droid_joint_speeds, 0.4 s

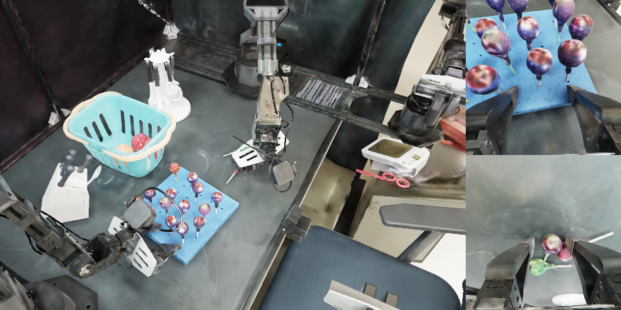R joints 28 28 3 -7 71 -29, -171 -102 16, 18 -15 -97, 50 87 -4, 42. L joints -20 2 80 -3 -46 4, -90 189 24, -25 -79 -57, -95 31 -2, 63. Camera -426 516 782, 31 -60 -73, -89 -46 1

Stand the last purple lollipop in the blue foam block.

[0.00, 0.01, -0.01, 0.00, 0.00, 0.00, 0.34, -0.03, 0.02, 0.01, -0.04, -0.05, 0.00, 0.00]
